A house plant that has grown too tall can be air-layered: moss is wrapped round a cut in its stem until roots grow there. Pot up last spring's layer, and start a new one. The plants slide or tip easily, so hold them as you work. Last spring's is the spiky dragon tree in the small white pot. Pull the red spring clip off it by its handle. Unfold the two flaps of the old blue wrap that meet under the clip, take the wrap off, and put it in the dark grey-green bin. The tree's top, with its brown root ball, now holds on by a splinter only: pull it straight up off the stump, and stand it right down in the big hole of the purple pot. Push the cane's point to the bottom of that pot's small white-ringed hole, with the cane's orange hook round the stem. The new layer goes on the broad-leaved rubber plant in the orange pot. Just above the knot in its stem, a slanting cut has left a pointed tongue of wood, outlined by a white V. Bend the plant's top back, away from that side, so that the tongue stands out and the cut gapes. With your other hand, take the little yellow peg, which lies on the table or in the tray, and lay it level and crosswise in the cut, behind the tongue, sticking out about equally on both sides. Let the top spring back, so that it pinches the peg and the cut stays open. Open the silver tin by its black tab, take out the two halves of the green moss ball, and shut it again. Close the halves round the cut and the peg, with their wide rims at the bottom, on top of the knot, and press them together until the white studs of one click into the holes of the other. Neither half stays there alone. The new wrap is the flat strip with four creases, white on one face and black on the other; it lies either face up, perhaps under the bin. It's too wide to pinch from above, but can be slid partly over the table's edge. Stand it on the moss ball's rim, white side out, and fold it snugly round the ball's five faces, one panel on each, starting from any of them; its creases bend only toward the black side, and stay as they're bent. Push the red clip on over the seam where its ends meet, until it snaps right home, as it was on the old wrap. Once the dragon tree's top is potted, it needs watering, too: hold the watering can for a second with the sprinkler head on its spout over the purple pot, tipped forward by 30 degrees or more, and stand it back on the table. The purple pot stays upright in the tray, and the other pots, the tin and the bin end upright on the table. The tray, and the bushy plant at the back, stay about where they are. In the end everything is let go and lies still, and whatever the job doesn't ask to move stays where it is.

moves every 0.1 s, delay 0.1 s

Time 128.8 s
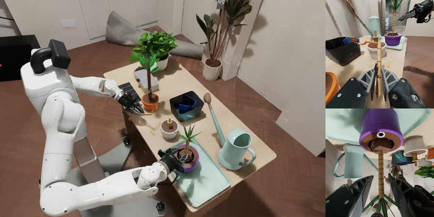C548 R521729387561536571426494567036e410687318 L470754466581531450446505416010e340719501

R498500500518510521500e495504502 L511492500489495486491
R500498500525515528500e495509504 L511492501489495486491
R500500500527516532500 L512494502490495487491
R500499501529517533500 L512495502490495488491
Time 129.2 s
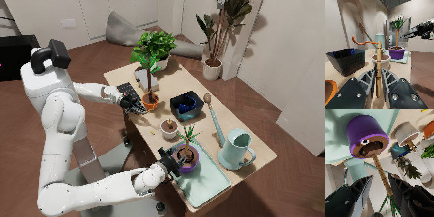C548 R520729387560537571452445569036e407691320 L475750466588505453453503412010e342722494

R501497501529518533500 L510496502492497491491
R500496502530517533500 L507498501495498495491
R501495502530517533500 L504498501498498497491
R501496501530518533500 L502498500
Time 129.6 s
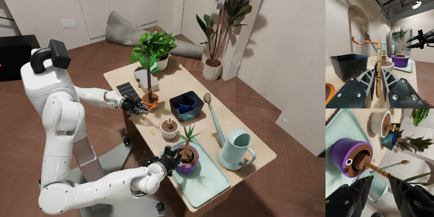C548 R520730387560537571508409540036e404699324 L478749467589493456456500410010e345724490

R501496501530518533500
R500498500529517534500e500497498
R500499500527516532500e501497498
R499500500525515531500
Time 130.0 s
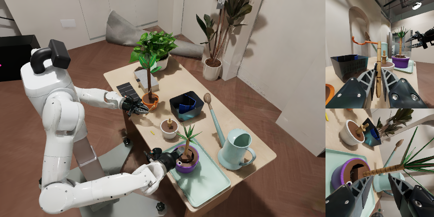C548 R521729387561535571558419490036e404701325 L478749467590493456456500410010e346725490

R498500501519511522500
R500498501513507513500
R495497502508502509500
R491495502504498506500
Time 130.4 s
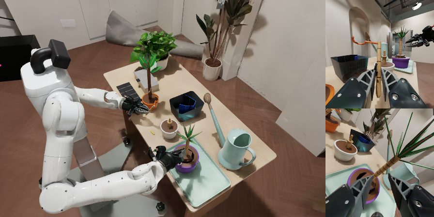C548 R520729387560536572574441468036e403701325 L478749467590493456456500410010e346725489

R481492505505495508500
R473491508507492511500
R470490509507492513500
R469489509507494515500
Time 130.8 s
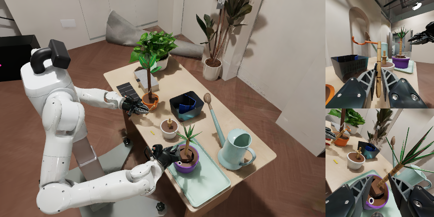C548 R511725390549536580583454470036e402699324 L478749467590493456456500410010e346725489

R468488510506495516500
R469489511505496517500
R472488512504498517500
R474487513504499517500
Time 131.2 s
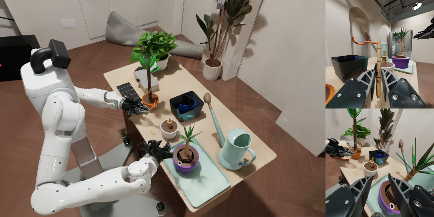C548 R497720396533539586594482472036e400696323 L478749467590493456456500410010e346725489

R477486515503501518500
R481486517502502518500
R486484521502503517500
R490484522502505517500
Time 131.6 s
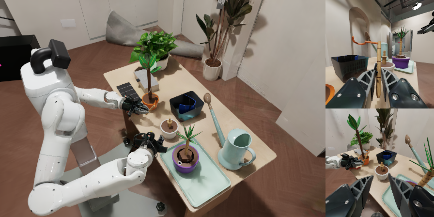C548 R489715402524544587594511468036e400695322 L478749467590493456456500410010e346725489

R493486529502506515495
R496489535502506514495
R497492524502502508500
R499497524502502505500e513499500
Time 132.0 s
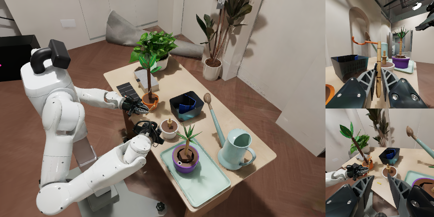C548 R487711412522546586588529462032e405698323 L478749467590493456456500410010e346725489

R499505531501506507500e514501501
R495508534500504508500
R494510533501504505500
R496512533502506502500
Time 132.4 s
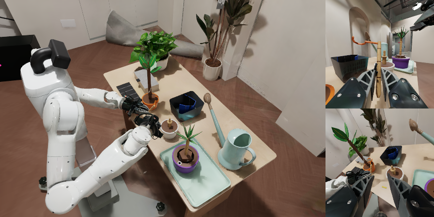C548 R487714424524548584581538455032e410700325 L478749467590493456456500410010e346725489

R492514534503506503500e507506505
R494507523502503503500e510492494
R492513519499503502500
R493518525500507500500
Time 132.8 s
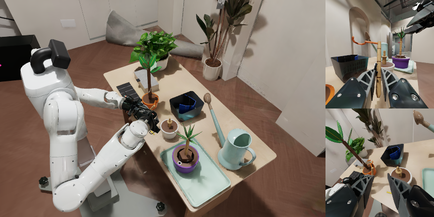C548 R486720435531548582575541448032e412704328 L478749467590493456456500410010e346725489

R489518531502508501500e499514512
R492510521502505501500e503505505
R491511520501506500500
R492514522501510499500
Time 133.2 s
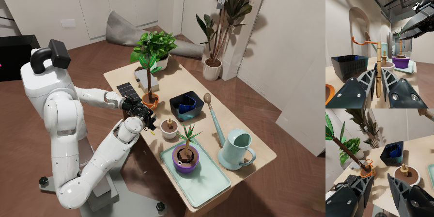C548 R484727444540547578569541440032e411708333 L478749467590493456456500410010e346725489

R488512526503509501500
R492507517502506501500
R494505514502506500500
R496505512501507499500
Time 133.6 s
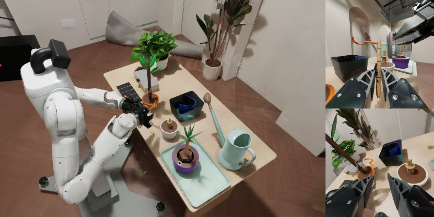C548 R481731452550545574562542433032e408714339 L478749467590493456456500410010e346725489

R493505513502506500500
R496504510502506500500
R496504508501505501500
R497502507501503501500
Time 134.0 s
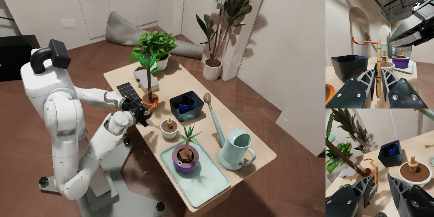C548 R479733455555544571557543430032e405718344 L478749467590493456456500410010e346725489

R498502506501503500500
R499503506501505499500
R497503507501505500500
R497502505
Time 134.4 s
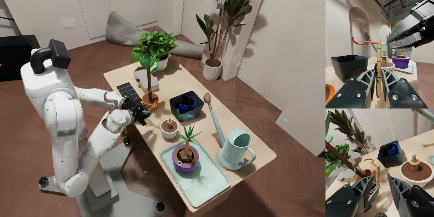C548 R479734458559543568553543427032e403720347 L478749467590493456456500410010e346725489

hold
hold
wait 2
R502500502500500500491
R503499504500499500491
